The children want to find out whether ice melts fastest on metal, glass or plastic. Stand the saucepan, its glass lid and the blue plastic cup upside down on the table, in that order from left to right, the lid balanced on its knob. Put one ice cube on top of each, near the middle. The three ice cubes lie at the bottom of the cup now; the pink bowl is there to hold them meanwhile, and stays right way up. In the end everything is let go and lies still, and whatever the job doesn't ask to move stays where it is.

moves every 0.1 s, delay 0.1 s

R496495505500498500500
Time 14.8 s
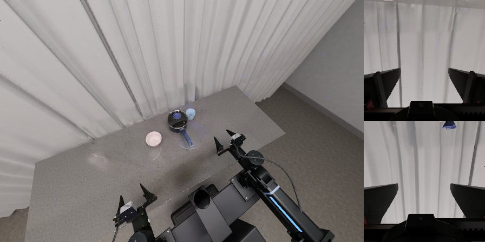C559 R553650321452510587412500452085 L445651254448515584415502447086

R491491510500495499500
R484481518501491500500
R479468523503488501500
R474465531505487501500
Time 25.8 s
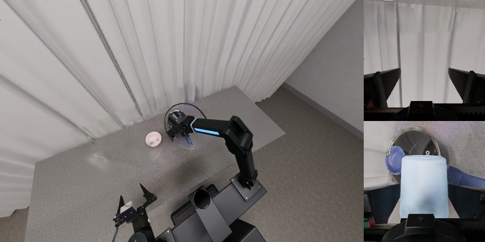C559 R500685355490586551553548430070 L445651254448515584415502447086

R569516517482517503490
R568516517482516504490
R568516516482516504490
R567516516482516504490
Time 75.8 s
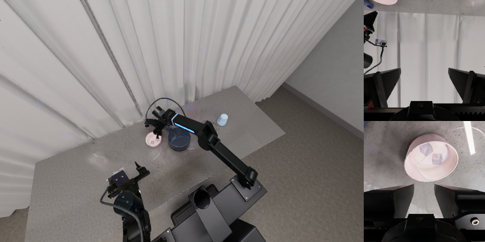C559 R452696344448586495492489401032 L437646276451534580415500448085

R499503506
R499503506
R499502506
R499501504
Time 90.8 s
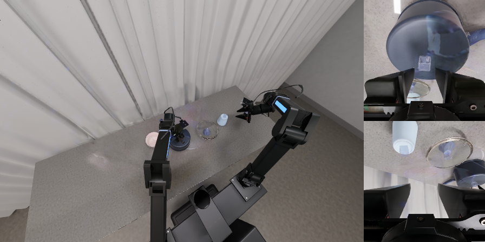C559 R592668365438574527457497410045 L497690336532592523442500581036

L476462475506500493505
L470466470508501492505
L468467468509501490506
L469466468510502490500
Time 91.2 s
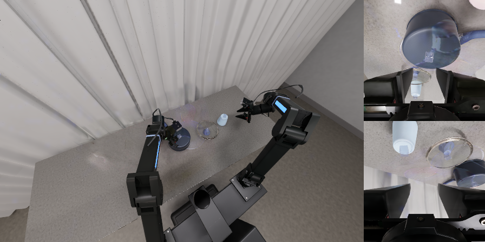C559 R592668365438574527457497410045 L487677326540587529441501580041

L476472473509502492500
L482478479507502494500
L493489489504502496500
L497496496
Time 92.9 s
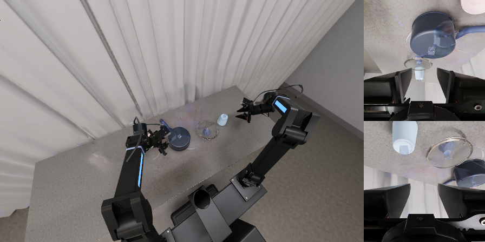C559 R592668365438574527457497410045 L478667316550579537442499581043

done
